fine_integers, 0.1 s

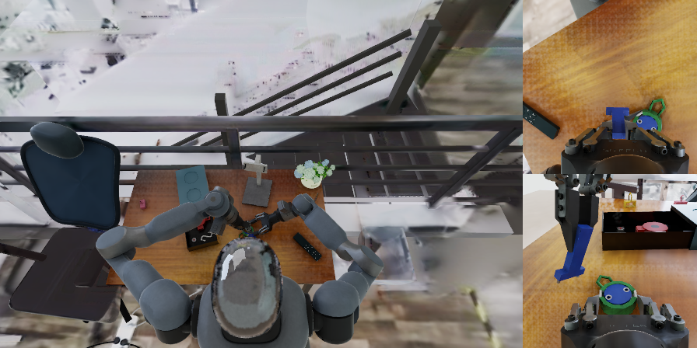R 414 39 11, -20 84 -50, 97 22 -1, 52. L 369 31 100, 0 -37 -93, 38 86 -34, 18. Camera -94 -32 1268, 55 1 -84, -1 -100 -1
41390,3937,1087,-13739,-17184,-7840,5178,36883,3081,10001,5855,29584,-5613,1773

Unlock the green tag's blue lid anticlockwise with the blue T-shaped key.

41380,3964,1085,-13721,-17189,-7831,1060,38198,3664,10329,7810,28493,-4411,0
